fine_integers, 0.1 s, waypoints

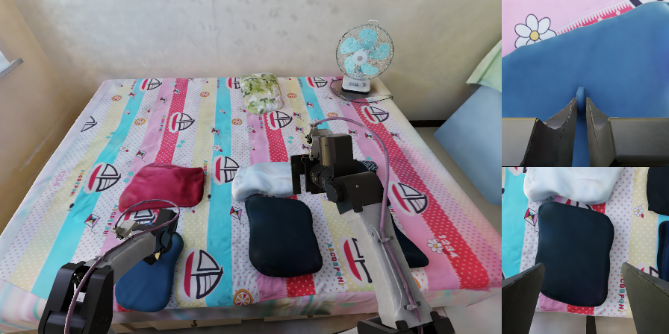R 378 -228 355, 79 7 -61, 8 -100 0, 84. L 324 309 58, 26 68 -69, 91 -41 -6, 10. Camera -58 -37 894, 68 -4 -73, -7 -100 -1
37839,-22756,35494,-27810,-1077,-13712,8448,32353,30875,5845,-21268,-13401,-8638,980

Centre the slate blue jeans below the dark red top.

37868,-22837,35436,-27863,-1182,-13787,8526,33739,30730,11235,-21596,-13436,-9552,0
